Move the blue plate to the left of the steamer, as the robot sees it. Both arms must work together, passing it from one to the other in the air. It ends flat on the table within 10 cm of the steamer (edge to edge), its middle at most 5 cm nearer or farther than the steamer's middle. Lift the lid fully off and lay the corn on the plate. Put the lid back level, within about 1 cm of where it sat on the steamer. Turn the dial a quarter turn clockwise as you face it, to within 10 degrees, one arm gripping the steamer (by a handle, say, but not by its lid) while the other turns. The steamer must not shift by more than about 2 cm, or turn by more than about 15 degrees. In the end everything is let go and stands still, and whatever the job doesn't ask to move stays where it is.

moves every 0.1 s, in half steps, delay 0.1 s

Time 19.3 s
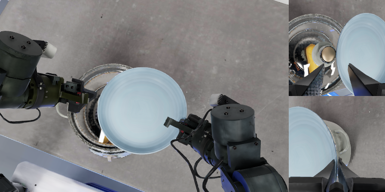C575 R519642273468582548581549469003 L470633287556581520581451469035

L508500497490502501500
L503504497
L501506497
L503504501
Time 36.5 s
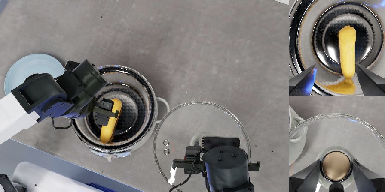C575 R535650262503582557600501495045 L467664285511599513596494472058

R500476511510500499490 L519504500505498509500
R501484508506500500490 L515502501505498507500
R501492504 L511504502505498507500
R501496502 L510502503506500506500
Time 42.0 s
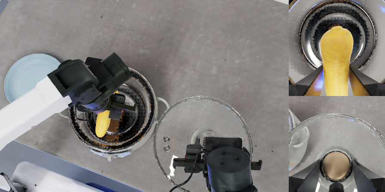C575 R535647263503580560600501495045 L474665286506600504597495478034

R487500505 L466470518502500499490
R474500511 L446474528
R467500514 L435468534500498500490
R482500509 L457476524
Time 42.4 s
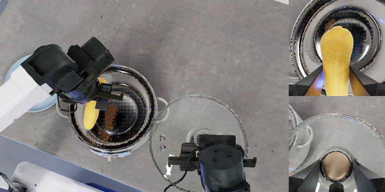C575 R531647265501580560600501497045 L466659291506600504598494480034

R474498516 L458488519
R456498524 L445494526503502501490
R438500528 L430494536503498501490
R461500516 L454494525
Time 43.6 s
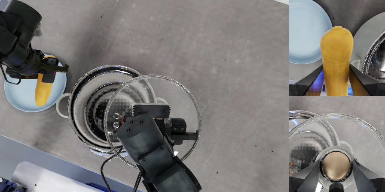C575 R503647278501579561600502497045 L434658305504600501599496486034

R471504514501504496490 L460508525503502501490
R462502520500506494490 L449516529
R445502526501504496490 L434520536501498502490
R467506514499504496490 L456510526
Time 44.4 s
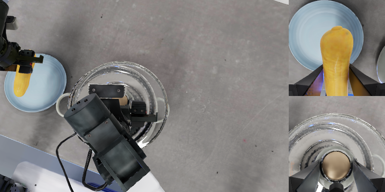C575 R483647288500579561600503497045 L416668313503600499599497489034

R493522505497504492490 L484538516505500502490
R499530504499506492490 L491556512503498503490
R493536509500504494490 L493570511
R496526506502504493490 L494544513
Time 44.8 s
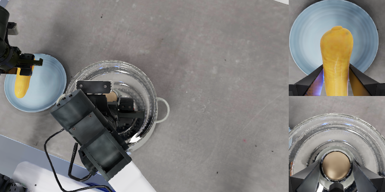C575 R478651289500580560600502497045 L413679314502600498600498491034

R503522501502504493490 L496538514505498502490
R506520500502504495490 L498540511
R510520499502504495490 L496544508503496503490
R511510500502504495490 L497536510
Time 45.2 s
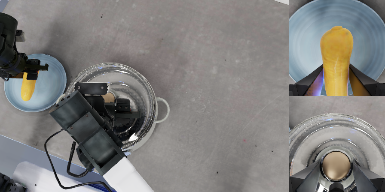C575 R477656290501580560600501497045 L412687314502600497600498492034

R511500500502504495490 L498518511
R512504498502504495490 L500514511
R512506498502504495490 L499514509
R512508498500504494490 L498516507
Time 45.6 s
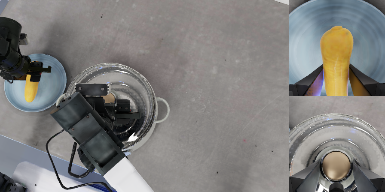C575 R477657290500580560600502497045 L412693315501600498600499493034

R512510498500504494490 L498514507
R513512495500504494490 L498512507
R513510495500504494490 L498512507
R513510495497504492490 L498510507
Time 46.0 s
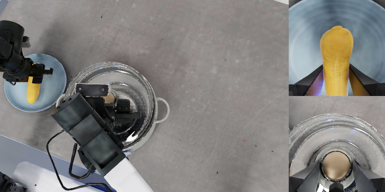C575 R477657290500579562600503496045 L412697315501600498600499493034

R513512495497504492490 L498508507
R513512495497504492490 L498504507
R511510496498502494490 L499500509
R507510495496500495490 L499498509
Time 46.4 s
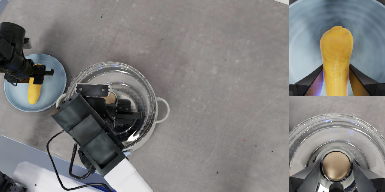C575 R477657290502578562600502495045 L412698315501600498600499493034

R504510494 L498498507
R502510495 L498498507
L498498507
L498498507
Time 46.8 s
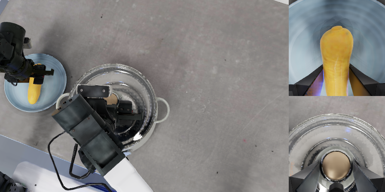C575 R478658290504579561600499495045 L412698315501600498600499493034

L498498505
L499498503
L499500503
hold
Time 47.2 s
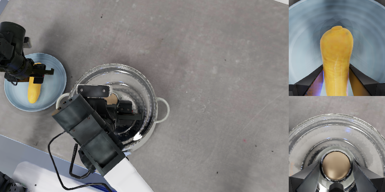C575 R478658290504579561600499495045 L412698315501600499600499493034

R497500499500500500524 L500498500500500500519
R497502499500500500524 L500500500498500501519
R499502498500500500520 L499500498498500501516
R502506495 L501500496
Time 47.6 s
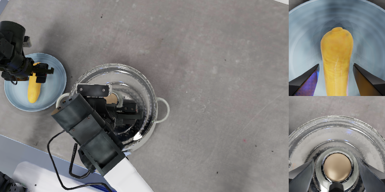C575 R478657290503579562600500495066 L412698316500600500600500493051

R502504495 L501500496
hold
hold
R500480487502500499500 L502478499503498497500
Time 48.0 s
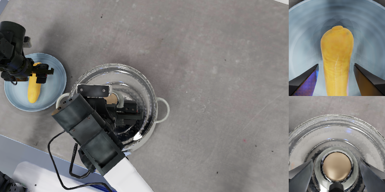C575 R478658290503579561600500495068 L412698316500600499600500493052

R498460477506502500500 L501454502504498494500
R499450462513502500500 L508432497510498492500
R500454453515504499500 L515426488509500490500
R499460449516504497500 L516424484509500488500
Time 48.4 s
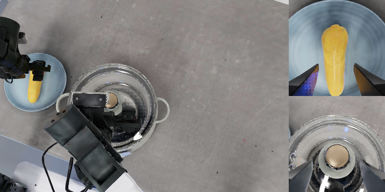C575 R478652284504576564600500495068 L413689315502600503600498493052

R500476470510504499500 L511454490506498492500
R500498464510504499500 L522462479506498492500
R503518448512504498500 L535458466507498491500
R496520436515504499500 L545446461509498490500
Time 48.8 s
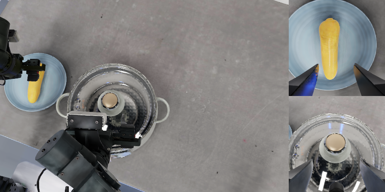C575 R478649275506572569600498493068 L415679312507599508600494495052

R495504462511504502500 L531466474506500492500
R498506465513506502500 L530474472506498492500
R499514449515504501500 L540470463508498493500
R496520436515504501500 L549456457509498490500
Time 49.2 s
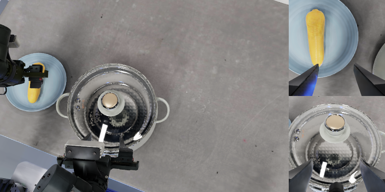C575 R477653265507567574600498492068 L422672306511599513599490494052

R497508463511504502500 L532472472506498494500
R499516468513506502500 L532474470506498494500
R500528458515506501500 L540468463508498493500
R497538444515504499500 L546458456509498490500
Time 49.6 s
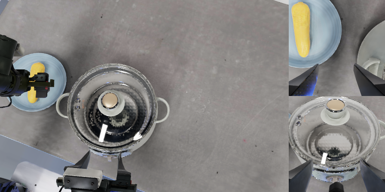C575 R476658255508562578600498491068 L430666299515597517599486494052

R499520468511504502500 L528474471506496494500
R500526481513504502462 L522486473508496493474
R501536485515506501462 L523492470510496492474
R498542482515504499476 L526488472513496489486
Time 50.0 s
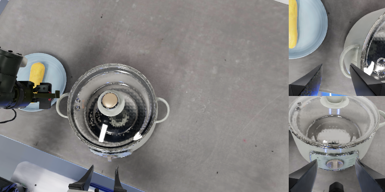C575 R475665248510556582599498489045 L436662291519596522598481494034

R499534485513504500495 L522490479512496492500
R499524490511502500500 L517490488511496494500
R499520496509502501500 L506502498509498495500
R500516500506502500500 L495510504507498495500
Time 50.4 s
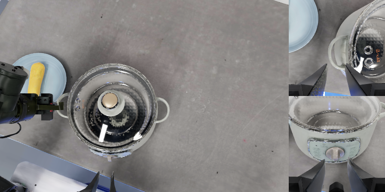C575 R475672245511551585599498488031 L440661287523593527597477494027

R501514502506502500500 L494510506507498495500
R501514502506502500500 L496508508507500495500
R501514502 L498508507507502495500
R500512500506502498500 L498508507507502495500
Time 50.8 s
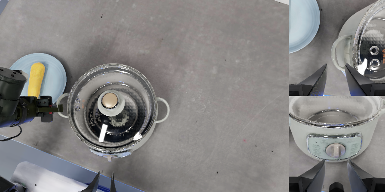C575 R475674245511549587599499487031 L439664286524593529597476495027

R502512499 L498506507507502495500
R503508501 L500500506507502495500
L502496506506502498500
L502494506
